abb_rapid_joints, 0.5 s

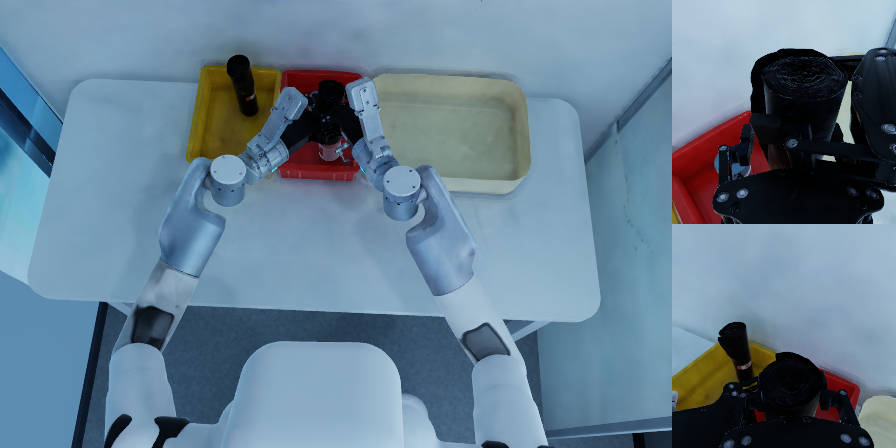R joints 37 7 -35 -90 29 36 -7, 623 44 244, 83 51 -21, 53 -85 0, 45. L joints -34 22 28 -87 -29 27 -17, 621 45 201, 74 -64 -21, -65 -76 0, 66. Camera 26 2 1163, 35 1 -94, 7 -100 1
T_ROB_R: MoveAbsJ [37.5,7.0,-34.5,-89.7,28.7,35.9,-7.1], vmax, fine, tool0;
T_ROB_R: g_MoveTo 45.1;
T_ROB_L: MoveAbsJ [-33.7,22.3,28.1,-87.0,-28.5,26.9,-17.1], vmax, fine, tool0;
T_ROB_L: g_MoveTo 66.2;

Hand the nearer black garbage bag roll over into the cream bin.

T_ROB_R: MoveAbsJ [38.7,7.9,-32.8,-87.5,28.9,35.3,-6.4], vmax, fine, tool0;
T_ROB_R: g_MoveTo 0.0;
T_ROB_L: MoveAbsJ [-29.7,25.8,26.3,-92.2,-29.7,27.9,-17.0], vmax, fine, tool0;
T_ROB_L: g_MoveTo 69.6;
